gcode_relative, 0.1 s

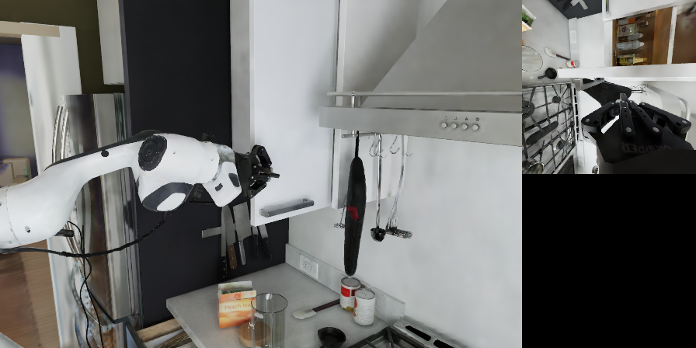R 519 -112 643, 96 5 -27, 27 -6 96, 0. Camera -115 -750 835, 67 72 -21, 73 -68 0

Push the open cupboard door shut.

G91 G1 X-1.0 Y-0.7 Z1.4
